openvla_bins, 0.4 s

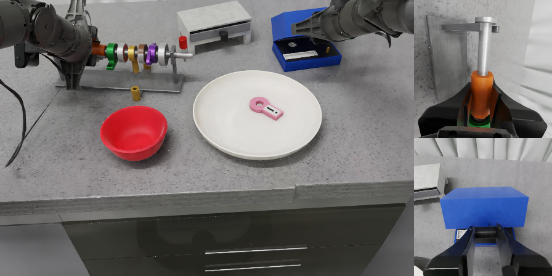R 215 -207 729, -13 -15 98, 98 -15 10, 28. L -218 -165 734, 11 -3 99, 6 -100 -4, 24. Camera 480, -2 -69 -72

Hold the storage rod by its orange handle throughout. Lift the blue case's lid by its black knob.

123 97 135 144 126 131 0 128 128 128 128 128 128 0
